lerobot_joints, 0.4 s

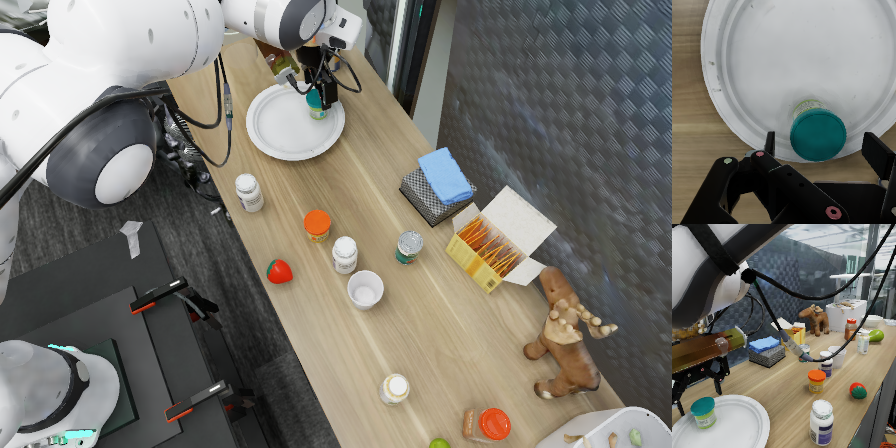R joints 20 42 12 -81 -11 123 35, 641 354 63, 2 0 -100, 0 100 0, 80. Camera 376 -274 813, 19 40 -90, 90 -44 0
{"j1.pos": 20.2, "j2.pos": 41.9, "j3.pos": 11.9, "j4.pos": -81.0, "j5.pos": -11.2, "j6.pos": 123.4, "j7.pos": 34.5, "grip.pos": 91}

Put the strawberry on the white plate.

{"j1.pos": 14.1, "j2.pos": 25.9, "j3.pos": 13.2, "j4.pos": -101.9, "j5.pos": -8.5, "j6.pos": 127.4, "j7.pos": 30.5, "grip.pos": 91}
